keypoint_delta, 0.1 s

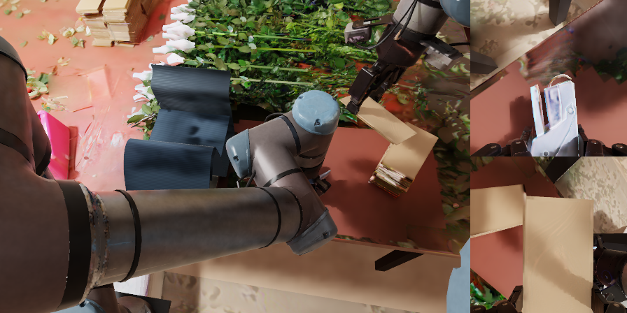R 216 521 397, -28 94 -21, -75 -35 -56, 77. L 93 714 303, 0 100 0, -71 0 70, 51. Camera 757, -8 87 48, 100 9 0

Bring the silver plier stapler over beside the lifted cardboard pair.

R500500500488495491513506510 L500507499507500494492500506
